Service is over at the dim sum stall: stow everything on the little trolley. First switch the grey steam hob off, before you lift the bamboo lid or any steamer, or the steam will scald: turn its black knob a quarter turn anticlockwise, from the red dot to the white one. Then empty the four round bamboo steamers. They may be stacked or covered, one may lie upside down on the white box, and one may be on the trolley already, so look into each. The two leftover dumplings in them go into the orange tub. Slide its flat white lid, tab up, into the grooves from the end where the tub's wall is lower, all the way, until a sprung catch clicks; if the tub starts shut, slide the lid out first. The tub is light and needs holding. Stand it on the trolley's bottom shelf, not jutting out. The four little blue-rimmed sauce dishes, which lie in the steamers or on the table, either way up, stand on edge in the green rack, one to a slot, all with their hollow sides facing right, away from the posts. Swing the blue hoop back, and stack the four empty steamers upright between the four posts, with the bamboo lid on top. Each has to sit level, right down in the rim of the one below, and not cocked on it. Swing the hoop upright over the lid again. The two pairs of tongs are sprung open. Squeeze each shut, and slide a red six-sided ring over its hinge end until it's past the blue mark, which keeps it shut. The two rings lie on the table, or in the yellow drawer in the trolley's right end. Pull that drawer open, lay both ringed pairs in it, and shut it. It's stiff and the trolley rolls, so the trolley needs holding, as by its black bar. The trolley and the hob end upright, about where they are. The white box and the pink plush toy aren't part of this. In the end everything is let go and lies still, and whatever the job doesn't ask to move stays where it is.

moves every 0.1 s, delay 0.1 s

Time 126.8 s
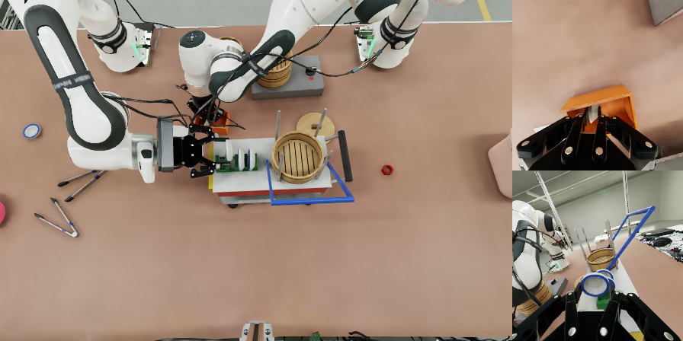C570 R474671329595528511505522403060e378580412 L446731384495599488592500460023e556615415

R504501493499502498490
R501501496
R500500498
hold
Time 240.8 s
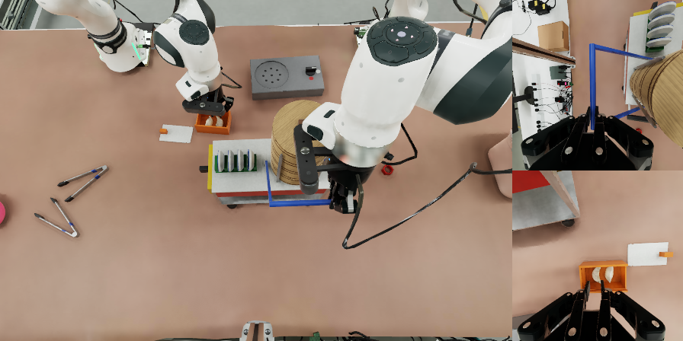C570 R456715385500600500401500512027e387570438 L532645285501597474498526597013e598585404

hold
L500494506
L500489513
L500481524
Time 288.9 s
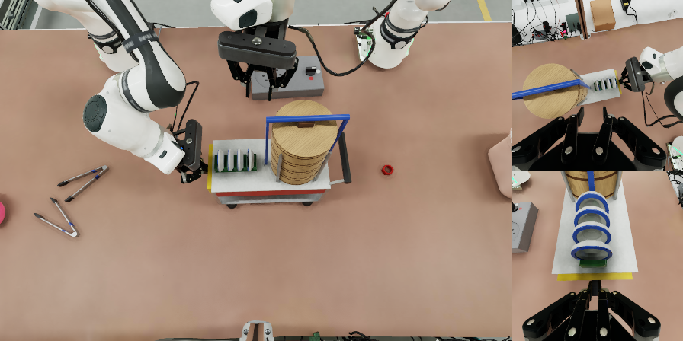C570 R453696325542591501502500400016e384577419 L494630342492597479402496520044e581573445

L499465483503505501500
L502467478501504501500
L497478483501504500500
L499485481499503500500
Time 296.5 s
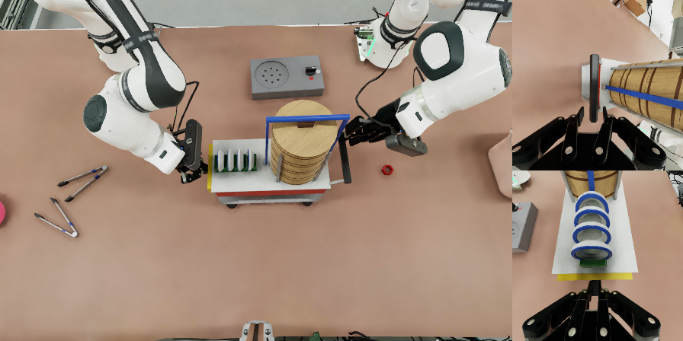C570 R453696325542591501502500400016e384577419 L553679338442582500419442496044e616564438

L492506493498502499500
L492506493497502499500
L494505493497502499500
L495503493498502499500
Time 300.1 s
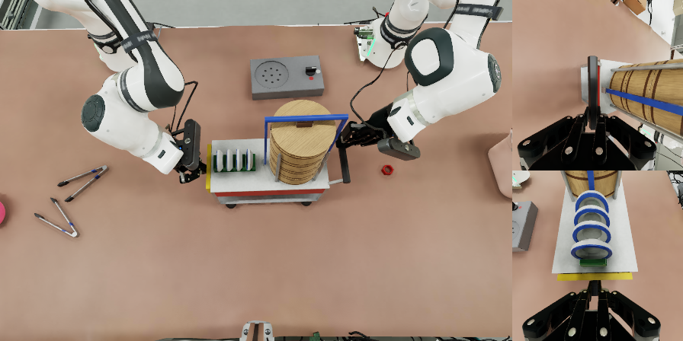C570 R451696325541591501502500400016e384576420 L550681337443582499418443498020e612564436

R446500498 L503498499
R445500498 L503498499
R447500498 L503498499
R448500498 L503498499
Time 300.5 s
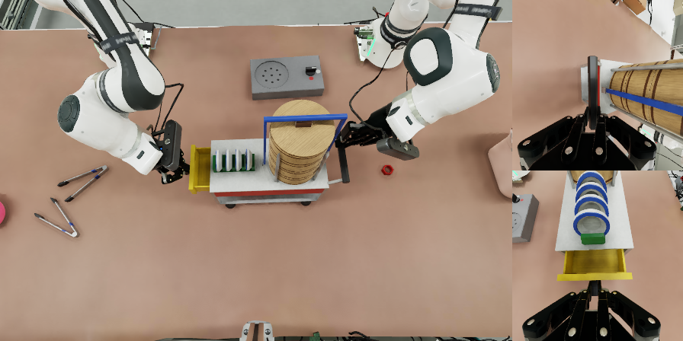C570 R439696325541591501502500400016e379574421 L550681337443582499418443498020e612564436

R450500498 L503498499
R450500498 L503498499
R452500499 L503498499
R463500499 L503498499
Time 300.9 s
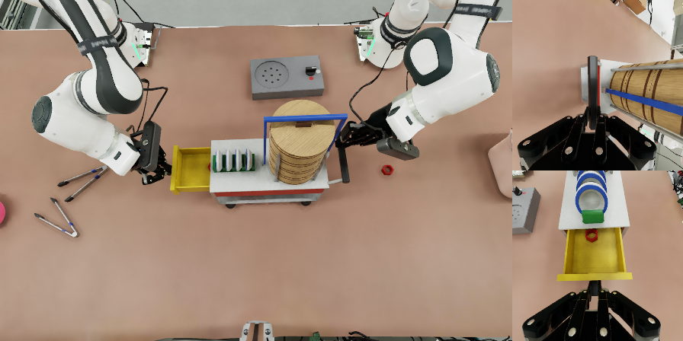C570 R426696325541591501502500400016e375572422 L550681337443582499418443498020e612564436

R466500499 L502498499
R470500499 L502498499
R471500499 L500498499
R474499499 L500498499
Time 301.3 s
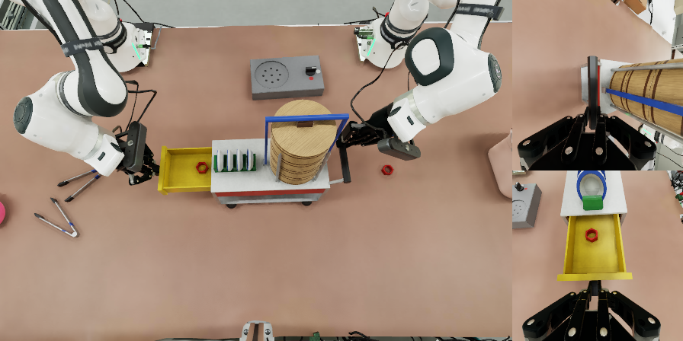C570 R418696325541591501502500400016e373571423 L551681337444583500417444498020e612564436

R476499499 L499498499
R478499499 L499498499
R479499499 L499498499
R479499499 L499498499
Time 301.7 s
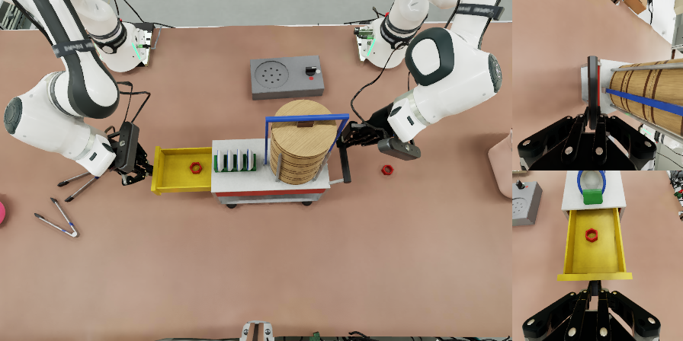C570 R413696324541591501502500400016e371571423 L551681337444583500417444498020e612564436

R482499499 L499498499
R482499499 L499498499
R482499499 L499498499
R482499499 L499498499
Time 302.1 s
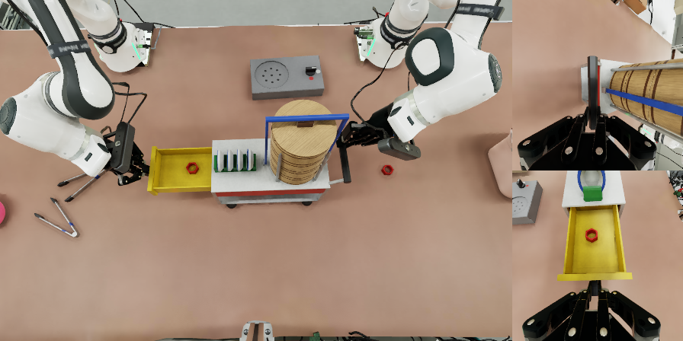C570 R411696324541591501502500400016e371571423 L551681337444583500417444498020e612564436

R484499499 L499498499
R486499499 L499498499
R488499499 L499498500
R489499499 L499498500
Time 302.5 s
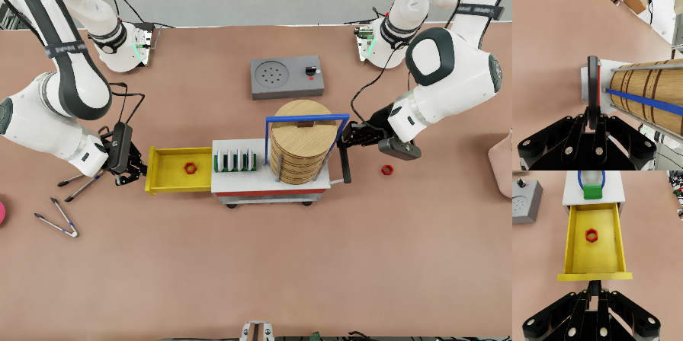C570 R409696324541591501502500400016e370570423 L551681337444583500417444498020e612564436

R490499499 L499498500
R493499499 L499498500
R497499500 L499498500
R500499499
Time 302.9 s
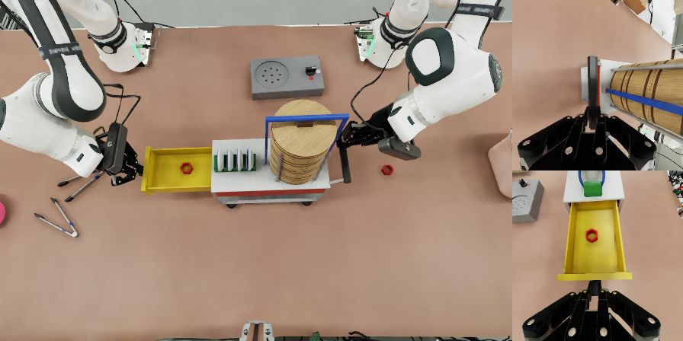C570 R407696324541591502502501400016e369570423 L551681337443583500418443498020e612564436

hold
hold
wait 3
R500499499499499499524 L499499499499499501524
R500499499499499499524 L499499499499499501524
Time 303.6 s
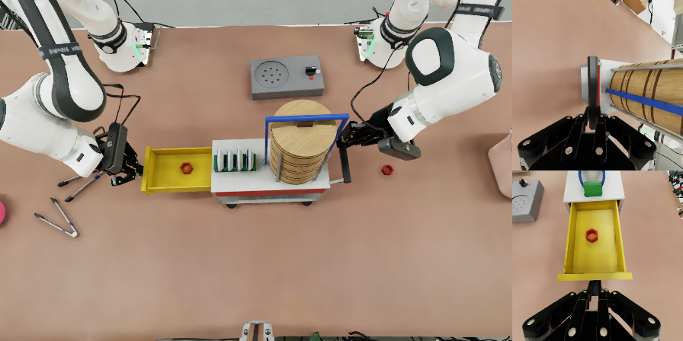C570 R407696324541591502502501400016e369570423 L551681337443582500418443498020e613564436

R500499499500500499524 L499499499499499501524
R502499500500501499516 L500503502500500500516
R507500502 L501517507502501497500
R510501503 L501527509503501495500
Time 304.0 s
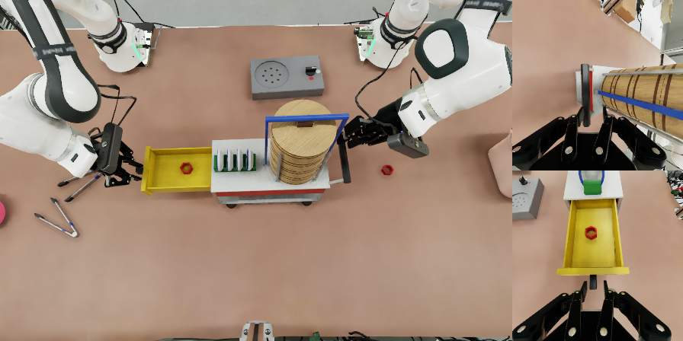C570 R404696323542591501503499400039e369570423 L550674335439579496421439499044e616564438

R510502503 L501528508503501494500
R508502503 L500523503501501495500
R505502502 L500515498500501496500
R501502500 L500508495
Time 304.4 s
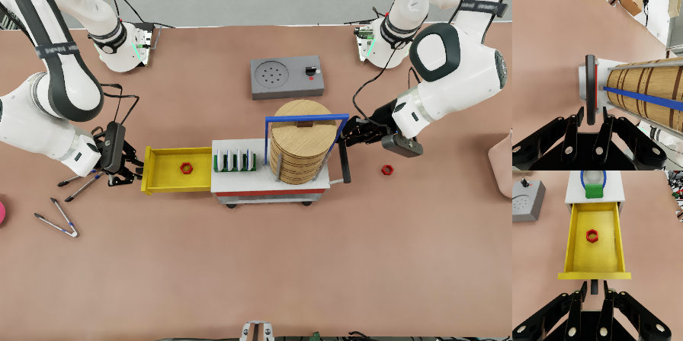C570 R407696324542591501504500400039e369570424 L551680338441581500419441498045e615564437

R499502499 L499502494
R498501498 L499497494
R495493498 L504487495
R491485498 L510481498
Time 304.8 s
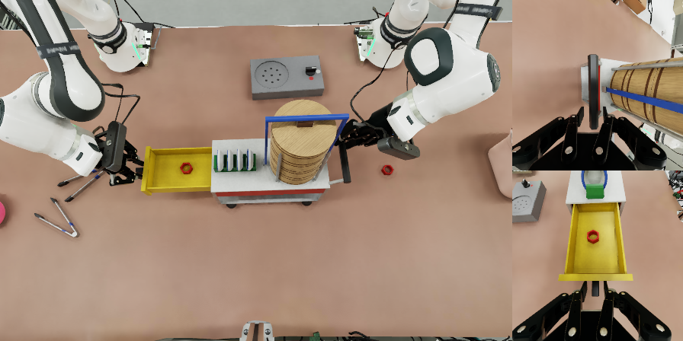C570 R407696325543590501504500400039e369570424 L550682337443582499418443499045e612564436

R488467498500501503500 L523473501501498498500
R485450499500500506500 L534467505502497495500
R498447501500499511500 L541470509502493491500
R512449502500499515500 L544476512501490488500
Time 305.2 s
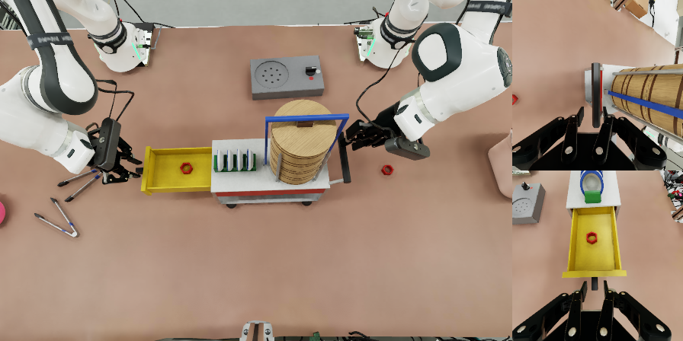C570 R405689324541591500502500400039e368568427 L556678334448585498415448498045e616564438

R528466503500499515500 L541493516499488485500
R538482503500499515500 L536509519496487483500
R539496502501499515500 L531523519493487483500
R537502500501499515500 L528531519490488482500
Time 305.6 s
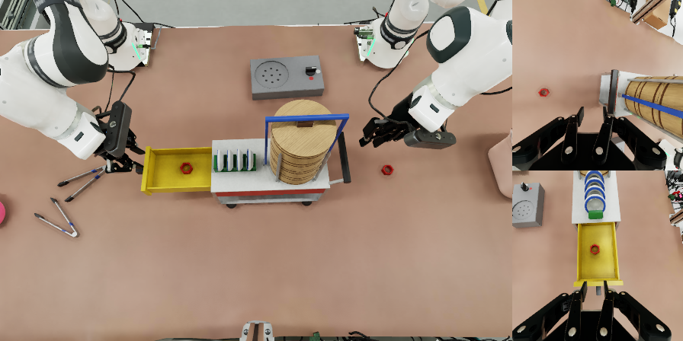C570 R414677326530595500501500400039e367566433 L568676334464593490408463488045e624563443

R536505497500499515506 L529534518489488483505
R536507494500499515506 L531533517489488483505
R536510492500499517506 L534531516490488484505
R536512491500500518500 L536531513491488485500
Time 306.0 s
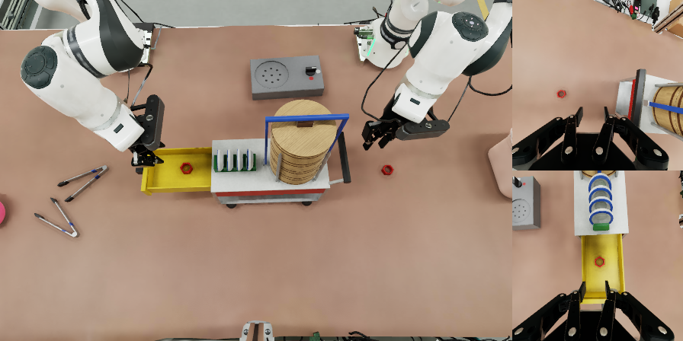C570 R427677330519598500502500400045e371567433 L576686337485596476404480480049e624562445

R531513488499500518500 L536532511491489487500
R526513486499500517500 L534535509492489488500
R514510484499499513500 L532537509493490490500
R504507483499499509500 L530539508494491491500
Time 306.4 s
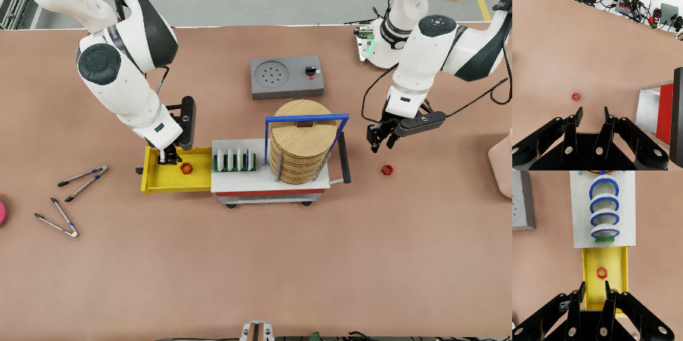C570 R438679331506600501501501400045e378570429 L586696339503594466405492471050e621562443

R497504484499500507500 L528539507494492493500
R493502485499500506500 L526537505495492494500
R492501487499500505500 L519527502496494496500
R492501487499500505500 L516522498496495497500
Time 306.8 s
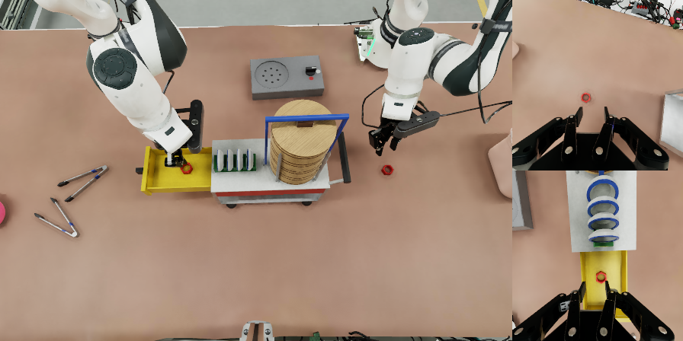C570 R440680330504600501501501400045e381571427 L594707342513591461407497463050e618564436

R494502489499500504500 L514517497496496497500
R498503492500500503500 L514515497496497497500
R500503495 L514514498496497497500
R501502498 L513510498497497498500
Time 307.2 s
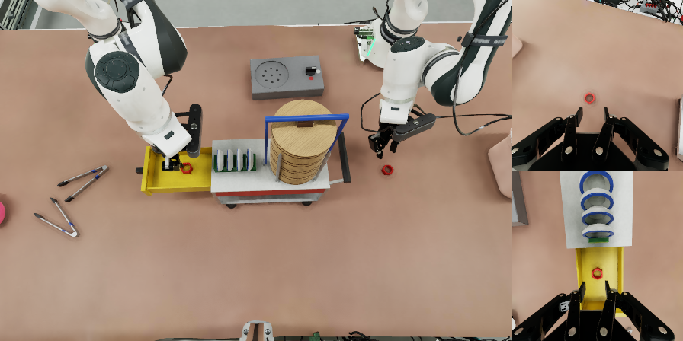C570 R438680328500600500501500400045e381572426 L597714342516590460408499460050e615566430

L513508497497497498500
R500498501 L513506497497498498500
R499498502 L513506497497498498500
R499498502 L513506498497498497500
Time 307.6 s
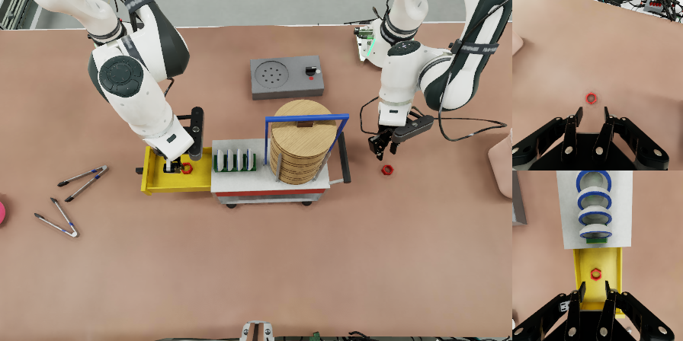C570 R438681327499600500502500400045e382573425 L598717342518589459409499459050e613567427

R499498503 L514507498497497497500
R499498503 L512505498497498497500
R499498503 L510502497497498498500
R499498503 L509499497497499498500
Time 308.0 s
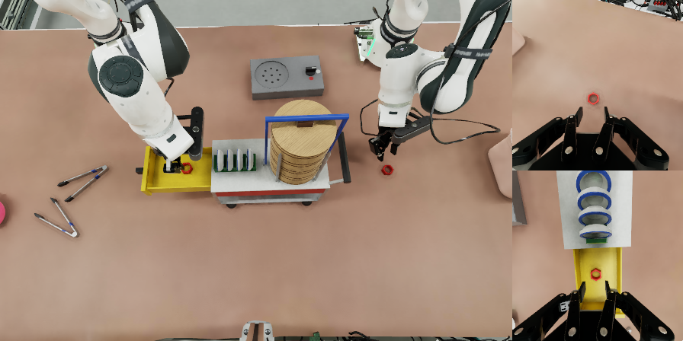C570 R438681327499600500502500400045e382573425 L600719343520589459410500457050e613568425

R499498503 L508498496497499498500
R499498502 L508497497497499498500
R499498502 L508497497
R499499502 L506497498
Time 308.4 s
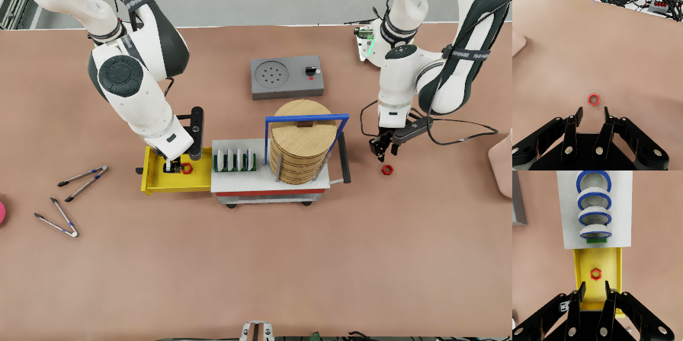C570 R438681327500600500502500400045e382573425 L601719342521588458410500457050e612568425

R499500502 L504498499
R499501502 L502498500
R499501502 L501498500
R499501502
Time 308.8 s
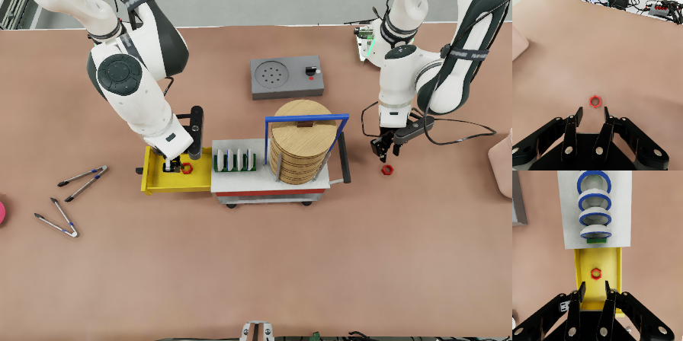C570 R438680327500600500501500400045e382573425 L602719342522587457410501456050e612568425

R500501502
L500498501
L499498501
L499498501
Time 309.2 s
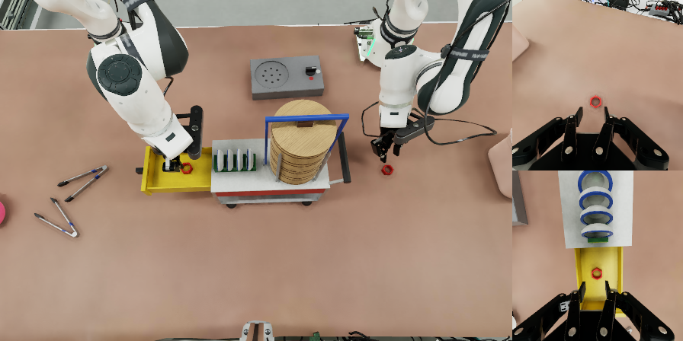C570 R438681327499600501501501400045e382573425 L602719342522587457410501456050e612568425

L499498501
L499498501
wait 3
L501500502
L501501502
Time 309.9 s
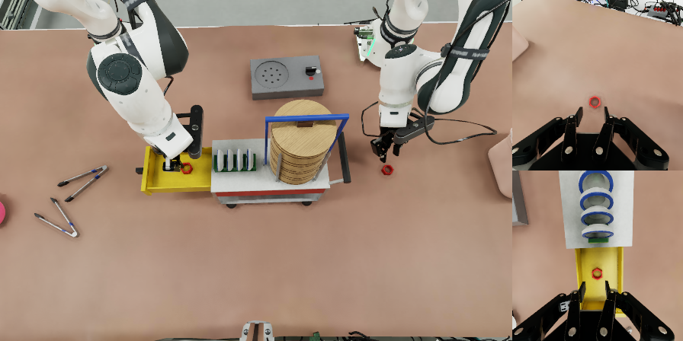C570 R438681328500600500502500400045e382572426 L602719341521587456410500456050e613568425

L501501502
R500509499 L501506499501498500500
R500516500500499500500 L501512496501495500500
R500525500 L502519492501494500500
R501531499 L501526488501493501500
R501526497 L500526488501494501500
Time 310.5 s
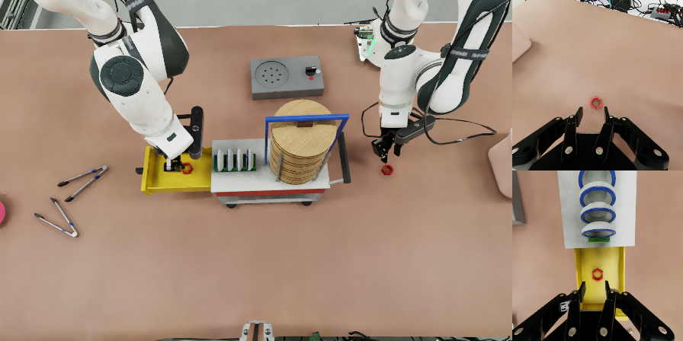C570 R438684328500600500502500400045e382573425 L603719341523587456411500453050e612569424

R502526495 L500528486501496500500
R502524494 L500527486
R503522494 L500525486
R503520494 L500522487
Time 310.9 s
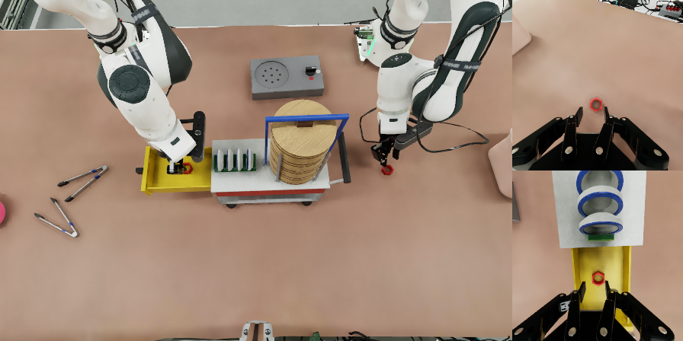C570 R438690329499600500502500400045e383574424 L604724340525587457413500450050e610571420

R503518495 L500520488
R503517495 L500519489
R502516495 L499518490
R502516495 L498518491
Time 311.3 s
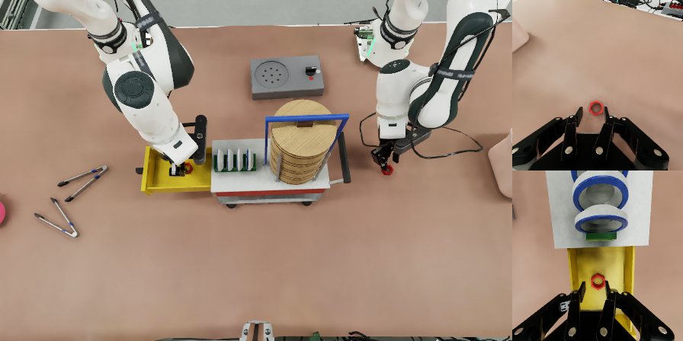C570 R438694329499600499502499400045e384575423 L605727338526587457414501449050e609573416

R503516495 L497518492
R503513495 L497517493
R503511495 L496515494
R503508495 L496513495
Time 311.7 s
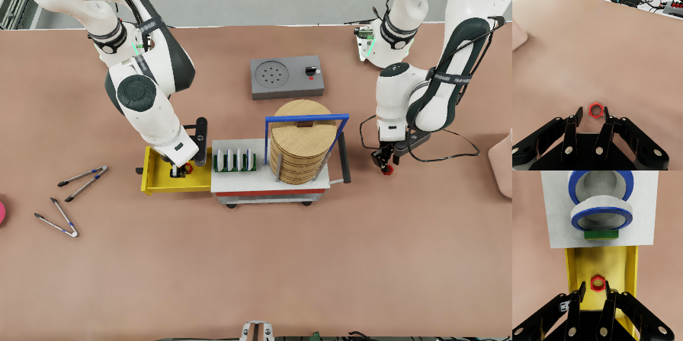C570 R438696329499600499502499400045e385575422 L606728337526586457414501449050e608574415

R503507495 L496512496
R503506495 L496512496
R504506495 L496512496
R504506495 L496511496
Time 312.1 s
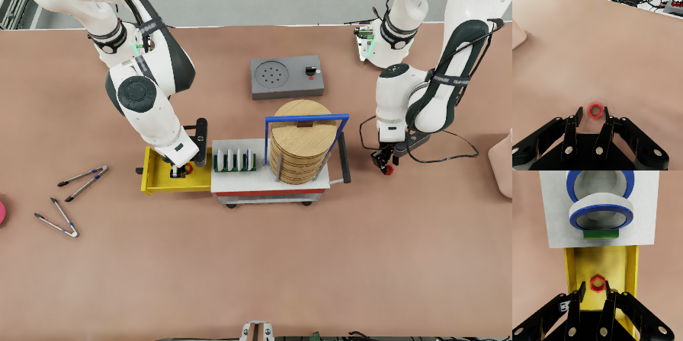C570 R437697328499600499502499400045e385576422 L605729336526587457414500449050e608575414

R504505496 L497509497
R505502496 L498505498
R504500496
R503498497 L500498500
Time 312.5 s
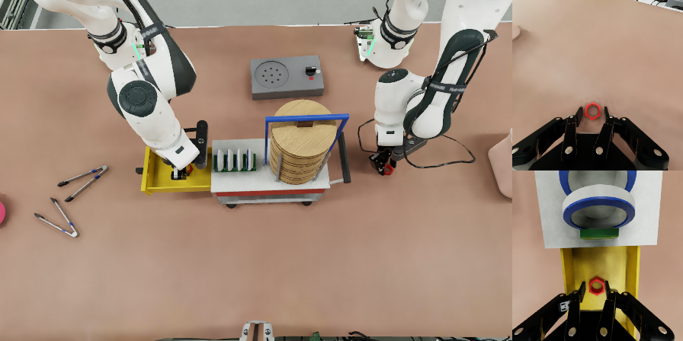C570 R438698328499600500502500400045e386576421 L604732335525587458414500450050e607577411

R501498499 L500496501
L500496501
R499499503 L501496501
R499500503 L501496501
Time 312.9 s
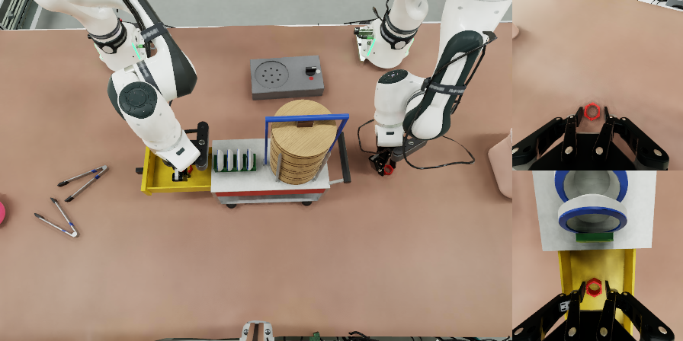C570 R439698327500600500503500400045e386577420 L604732335525588458414500450050e606577411

R499500503 L501496501
R499499502 L501496501
L501496502
L501497502
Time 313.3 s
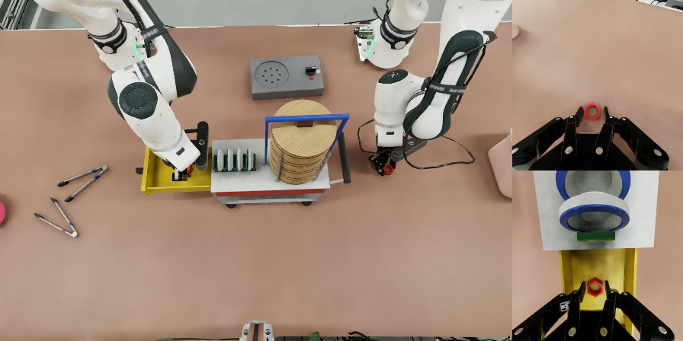C570 R438698327500600500503500400045e386577420 L604732335525587458414500450050e606577411

L501498503
L501499503
L502500504
L502500503
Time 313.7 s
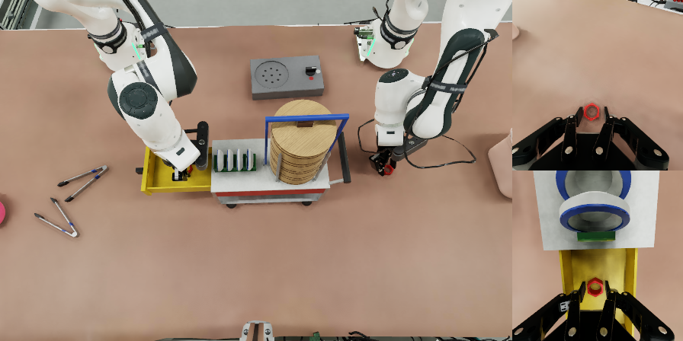C570 R438698327500600500503500400045e386577420 L604732335524587458414500450050e607577411

L501500502
hold
hold
hold
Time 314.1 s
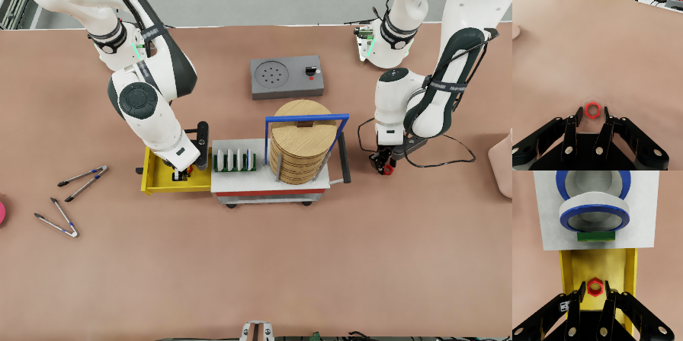C570 R438698327500600500503500400045e386577420 L604732336524588458414500450050e607577411

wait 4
R500499501500499500460 L501500499500500500460
R500499501500499500460 L501500499500500500460
R500500501500499500460 L500500499500500500460
R500500501500499500467 L500500499500500500468
